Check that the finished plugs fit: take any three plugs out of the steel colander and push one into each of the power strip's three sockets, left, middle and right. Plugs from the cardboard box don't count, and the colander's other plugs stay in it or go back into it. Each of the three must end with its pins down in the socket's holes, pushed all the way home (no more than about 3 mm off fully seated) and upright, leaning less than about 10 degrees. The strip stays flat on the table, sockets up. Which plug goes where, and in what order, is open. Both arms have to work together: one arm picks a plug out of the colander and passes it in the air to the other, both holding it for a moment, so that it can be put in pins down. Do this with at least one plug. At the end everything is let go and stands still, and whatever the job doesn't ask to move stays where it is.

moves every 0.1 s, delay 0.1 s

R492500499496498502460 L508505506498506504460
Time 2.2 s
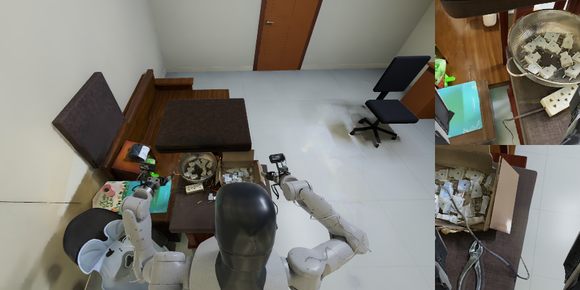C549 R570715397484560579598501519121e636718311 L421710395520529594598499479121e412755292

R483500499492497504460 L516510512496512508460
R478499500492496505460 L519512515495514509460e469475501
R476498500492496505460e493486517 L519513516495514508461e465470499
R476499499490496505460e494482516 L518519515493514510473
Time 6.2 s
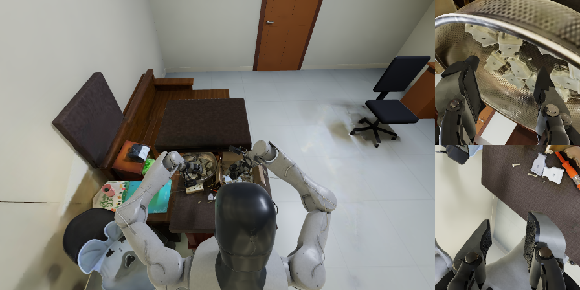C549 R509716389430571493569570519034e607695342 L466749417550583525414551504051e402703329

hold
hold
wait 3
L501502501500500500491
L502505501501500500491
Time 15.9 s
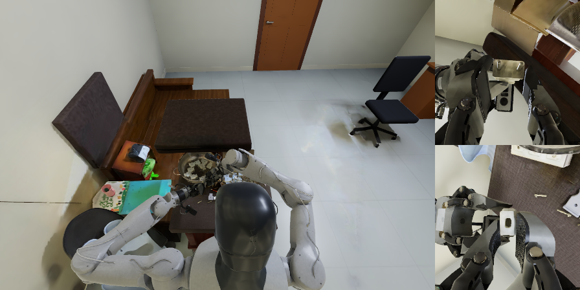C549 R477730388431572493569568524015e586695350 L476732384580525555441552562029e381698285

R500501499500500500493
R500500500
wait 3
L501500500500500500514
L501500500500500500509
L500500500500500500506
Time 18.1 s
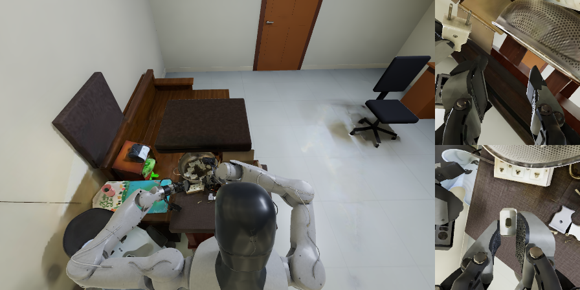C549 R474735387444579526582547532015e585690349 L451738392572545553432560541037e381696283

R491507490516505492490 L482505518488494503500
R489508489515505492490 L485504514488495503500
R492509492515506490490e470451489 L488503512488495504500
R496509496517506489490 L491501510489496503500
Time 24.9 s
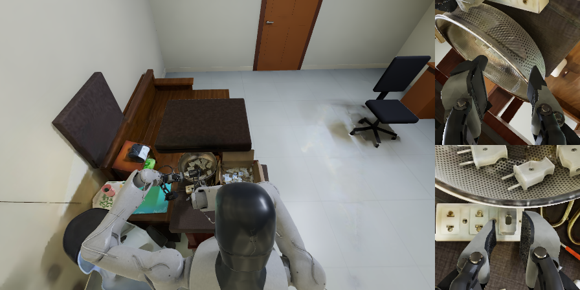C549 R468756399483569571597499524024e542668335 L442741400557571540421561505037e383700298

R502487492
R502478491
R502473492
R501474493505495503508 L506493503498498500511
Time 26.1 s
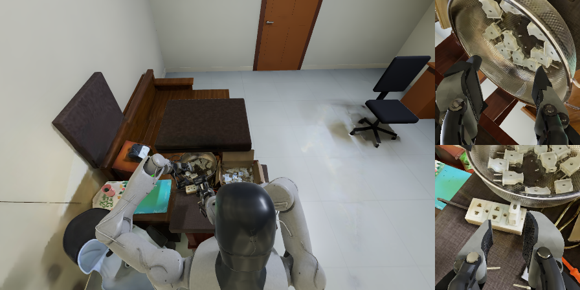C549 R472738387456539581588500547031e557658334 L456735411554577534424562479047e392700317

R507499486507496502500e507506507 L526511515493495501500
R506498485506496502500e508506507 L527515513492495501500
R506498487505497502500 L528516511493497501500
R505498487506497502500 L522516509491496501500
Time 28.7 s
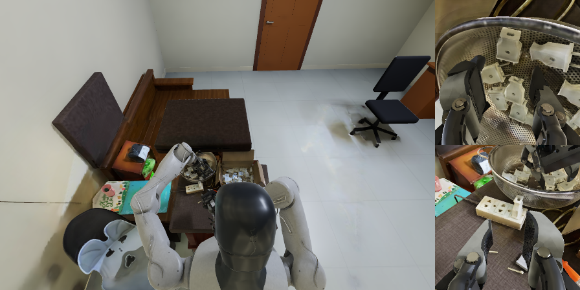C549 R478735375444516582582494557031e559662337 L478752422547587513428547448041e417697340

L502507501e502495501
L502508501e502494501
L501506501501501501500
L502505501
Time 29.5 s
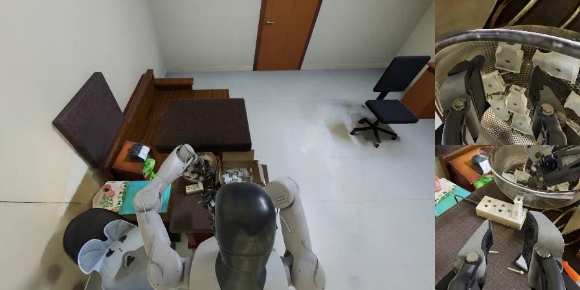C549 R478735375444516582582494557031e559662337 L480757423547587513427547450041e419696342

L501506501
L502505501501501501500
L503505501
L503507500
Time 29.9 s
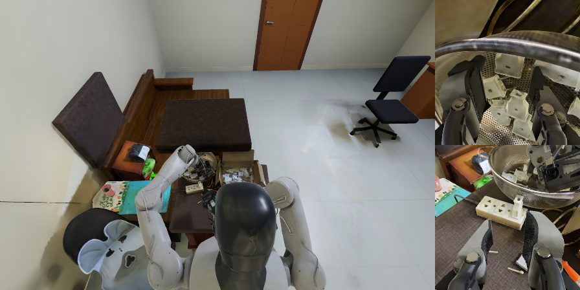C549 R478735375444516582582494557031e559662337 L481758423546588514426547451041e420696342

L502508500
L502507501
L503509500e504496502
L503507500e504495502
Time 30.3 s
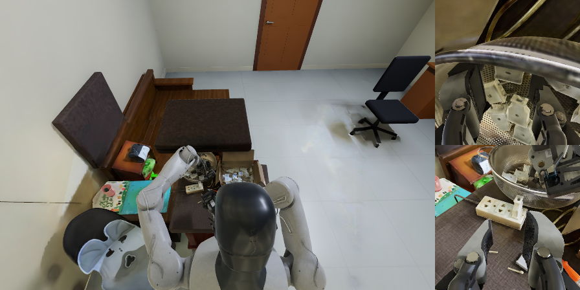C549 R478735375444516582582494557031e559662337 L483761424547587514427547451040e421696343

L500504500
L500502501
L501501500500500500467
L500501500500500500467
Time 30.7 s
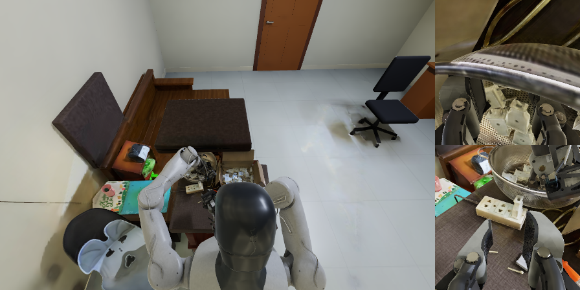C549 R478735375444516582582494557031e559662337 L483762424546588514426546451029e422695343

L500501499500500500479
L500501499500500500479
L501501499500500500479
hold
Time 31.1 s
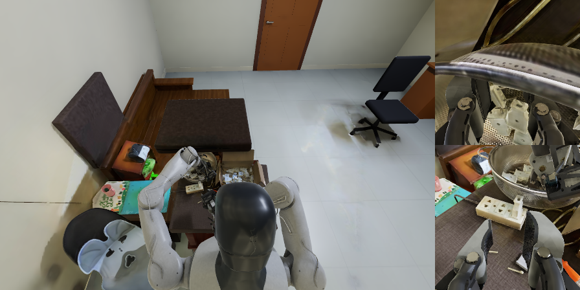C549 R478735375444516582582494557031e559662337 L483762424546588514426547451029e422695343

hold
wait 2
L496493497499500500490
L492485496498499499490
L489479498
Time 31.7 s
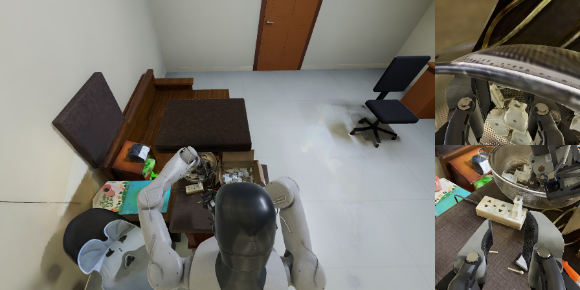C549 R478735375444516582582494557031e559662337 L482760422546588512427546450029e421694342

L488478498500498499490
L489478497
L489478498500498499490e492482494
L490477497501496493490e483487488
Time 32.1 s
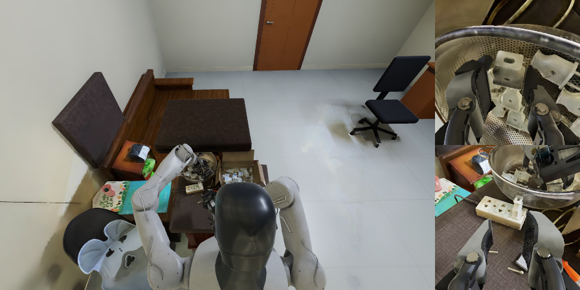C549 R478735375444516582582494557031e559662337 L478752421548587512429547447029e415691339

L487478496502493489490
L487478494502492486490
L491478492502492485490
L491477491502492486490
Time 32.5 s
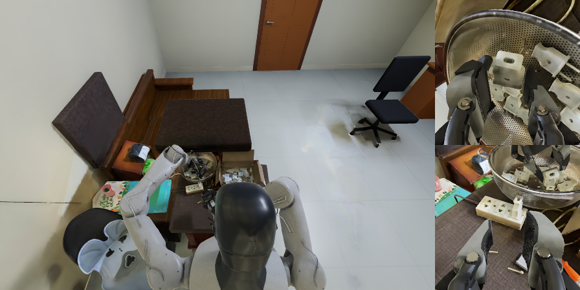C549 R478735375444516582582494557031e559662337 L474743418562576520445560442029e406690332

L492476490502492486490e474501475
L493472488503492486490e474499472
L493471485503491488490
L495470481503491488490
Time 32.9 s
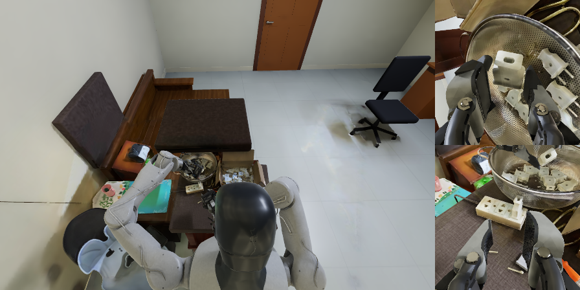C549 R478735375444516582582494557031e559662337 L471733413572562531466570438029e395692320

L497471477502492488490
L497480483501495492490
L498491494485487489490
L500497500468476483490
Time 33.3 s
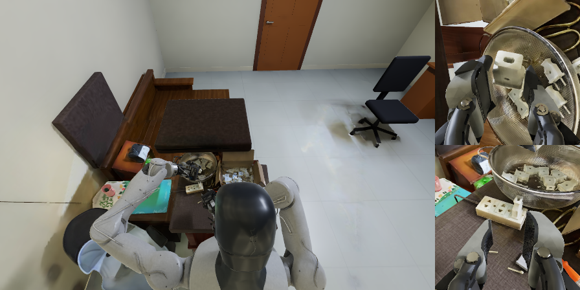C549 R478735375444516582582494557031e559662337 L470725407577553537487569428029e389693311

L499499501462473482490
L499499500459472480490
L499499499456470479490
L498500499453468478490
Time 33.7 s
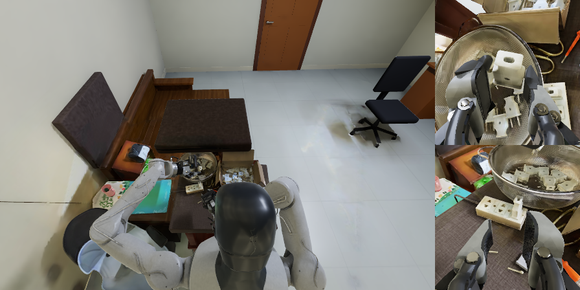C549 R478735375444516582582494557031e559662337 L470725407577551539529527408029e389692311

L499500498450467477490
L499501497449467476490
R501495502501499502500 L500501497450468477490
R503491505503498504500 L500500497454470479490
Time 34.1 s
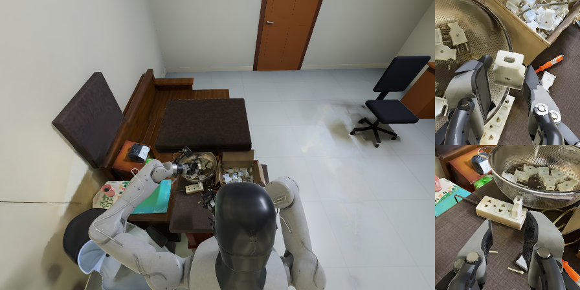C549 R477734375443515581581494558031e560662337 L469726407576553539564455437029e388691310

R505483514507496506500 L498493492476484484490
R504476520510494508500 L496487485493494487490e490509480
R506475520510496507500e520504506 L494487485495495487490e489511478
R506478517509498505500e520506507 L497488486494495486490
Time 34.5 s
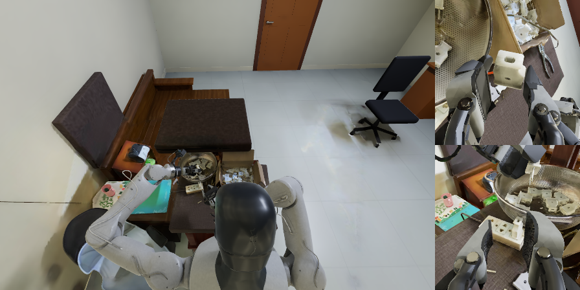C549 R478725380436499577577494564031e563662338 L468723402580545539559429462029e386693305

R508479514509498507500 L502487488494495486490
R508478513510498509500 L506486489494494486490
R504486512507499507500 L507488492495496490490
R499494510505500504500e512519512 L505492495497498494490
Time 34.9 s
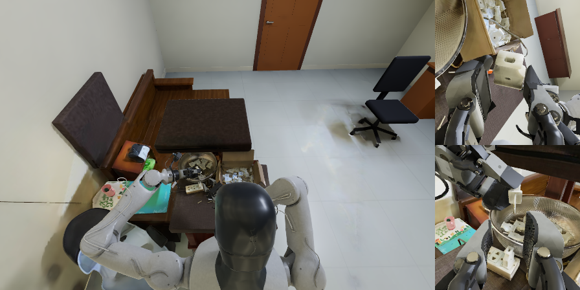C549 R480717385434483573575495566031e568665341 L471718397585533541546416473029e384694300

R497496507504500503500e514521513 L504492498499498496490
R499498507502500504500 L503494498499498497490
R499497506502500504500 L503494498499498497490
R498497506503500503500 L502494498498498497490
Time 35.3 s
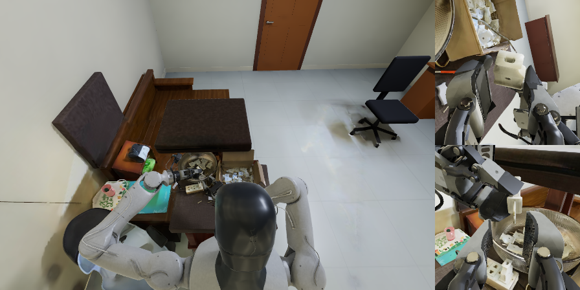C549 R479716387434476572575495566031e571671344 L472715396586529543542413476029e383695298

R497498506503500502500e511519508 L502494498498498497490
R498499504e515520509 L502495499
R503500505 L501498500
R502499503 L499498501
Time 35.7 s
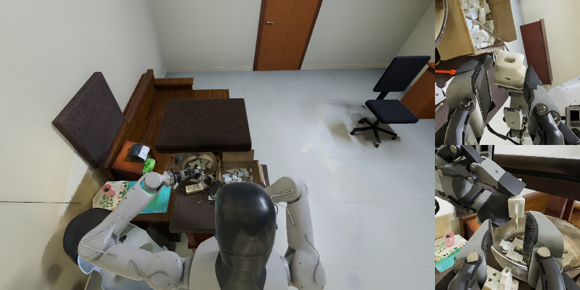C549 R478716388435473571574494567031e574675346 L473714396586527544540411478029e383695297

R501499502 L499498501
L499498501
L499498501
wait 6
R497497506502502499500
R495494513504504497500
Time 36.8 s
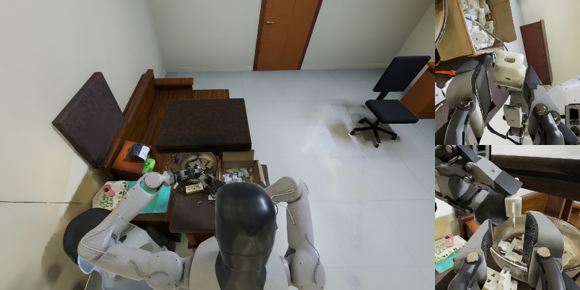C549 R478715389436473571575493565031e574676346 L473714396586527544540411478029e383695297

R489493517503502498500
R484492518e496505502
R489494510e500506502
R498498503
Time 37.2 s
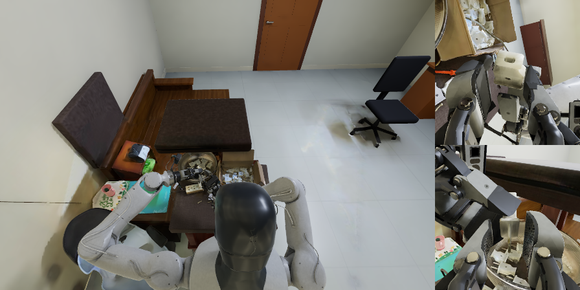C549 R473712395436472572576490564031e572676347 L473714396586527544540411478029e383695297

R501500500499500500475
R500500500500500500475
R500500500500500500486
R500500500500500500489
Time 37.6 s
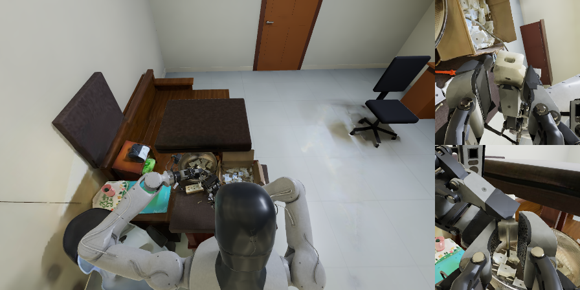C549 R473712395436472572576490564018e572677347 L473714396586527544540411478029e383695297

R500500500500500500489
R500500500500500500489
L500501500500500500514
L500501500500500500513
L500501500500500500510
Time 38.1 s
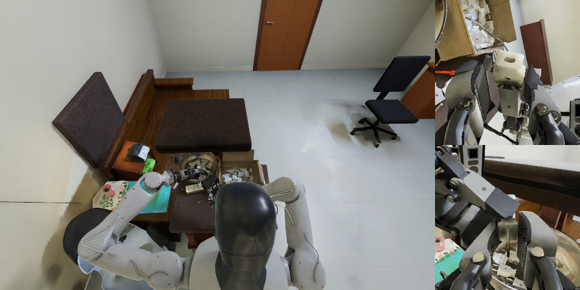C549 R473712395436472572576490564018e572677347 L473714396586527544540411478038e383695297

hold
hold
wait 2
L491497495
L481494491
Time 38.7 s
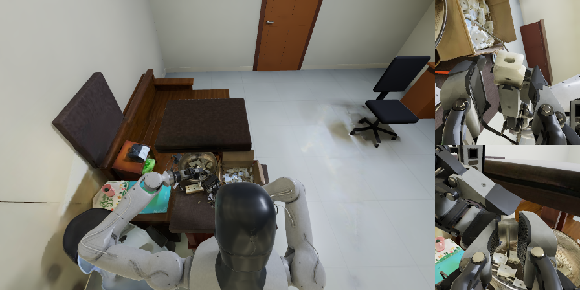C549 R473712395436472572576490564018e572677347 L472714395586528544540411478040e383694296

R500497502507499498490 L480487493495497503500
R499493504514498497490 L484481496489494507500
R499492506517498496490 L491475498489493507500
R499493505517498496490e500509503 L495475501490493507500
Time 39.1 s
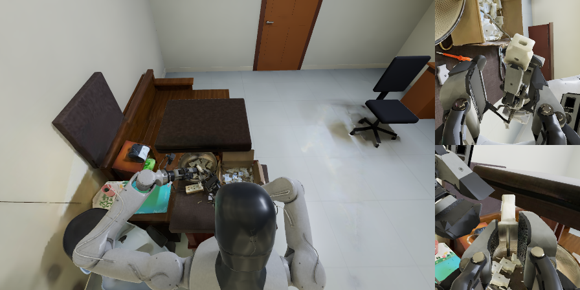C549 R473710396434463565574478563018e570677347 L464709393579541546548413495040e382693294

R499493505517498496490e503511504 L499478502489494508500
R502495508516499496490 L501477504489494507500
R502494508516499496490 L503478505489494507492
R500494506516498496490 L505480506488494507492
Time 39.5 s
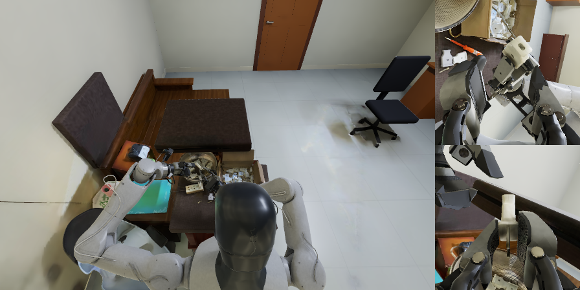C549 R473706398429452552570458558018e570680348 L463703394568558544557420517038e385688300

R499493505517498496490e502510503 L507483508488494508494
R499494505517498496490e505513504 L508485509489493508500
R502493509516499497490 L510490510489493508500
R501493508516499496490 L511496510488494508500
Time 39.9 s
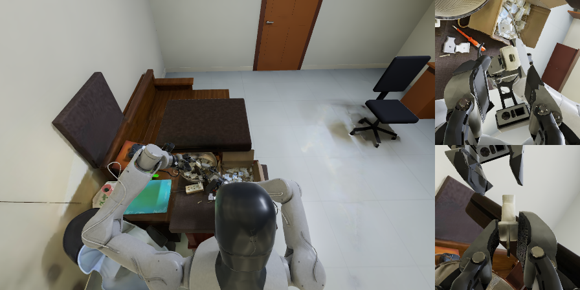C549 R472703400425445536566441547018e569683349 L466698398557573538562431537032e390680309

R500497504510499497490 L503498507493496506500
R500500501503499499490e508509503 L500501506499498503500
Re512510503 L504506504e505489498
R503499504 L506508502e506487498
